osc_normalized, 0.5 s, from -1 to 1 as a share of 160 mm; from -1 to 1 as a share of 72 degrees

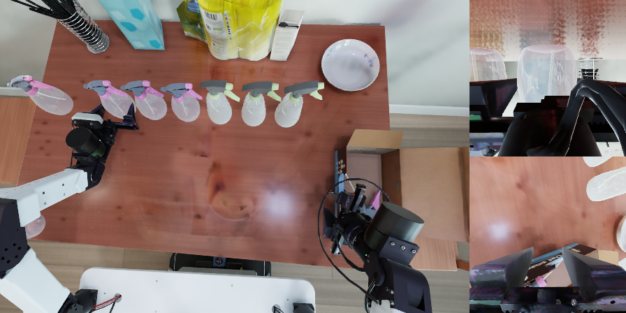R 315 -345 132, 48 16 -86, 87 -20 45, 43. L 580 279 49, 96 -4 -28, 5 100 1, 87. Camera 310 -146 713, 18 7 -98, 6 -100 -6

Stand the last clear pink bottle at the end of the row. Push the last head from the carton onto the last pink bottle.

[0.015, -0.298, -0.008, 0.062, 0.154, -0.306, 0.02, -0.361, 0.030, 0.219, 0.017, 0.014, 0.001, -1.00]
